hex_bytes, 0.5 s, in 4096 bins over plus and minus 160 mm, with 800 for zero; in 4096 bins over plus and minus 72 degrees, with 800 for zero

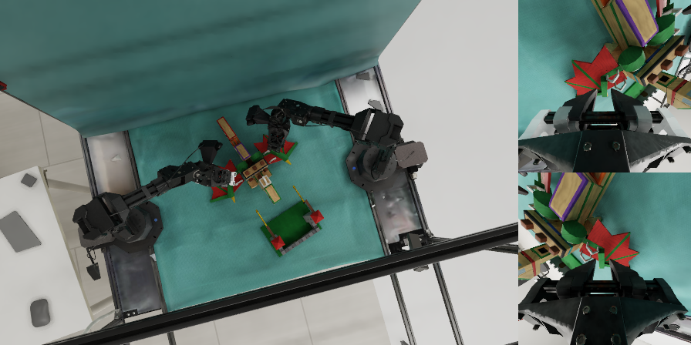R 73 1385 270, -9 90 -42, 25 43 87, 28. L -111 1387 137, 43 90 -9, 90 -43 -9, 29. Camera 1495, 1 99 12, 100 -1 0

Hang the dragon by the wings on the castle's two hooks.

8008018C28008008009548027F78E6800800800934
